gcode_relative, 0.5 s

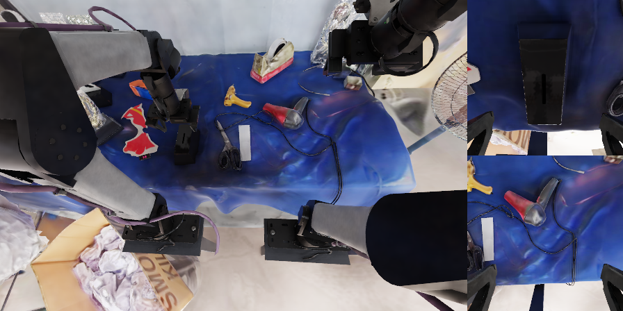R 276 -234 310, 47 0 -88, 0 -100 0, 90. L 275 173 113, -1 0 -100, 3 -100 0, 90. Camera -59 -25 552, 48 6 -87, 5 -100 -4

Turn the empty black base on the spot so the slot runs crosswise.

T2 G91 G1 X0.7 Y2.4 Z-49.1 A0.1 B0.0 C-0.3 S75.5
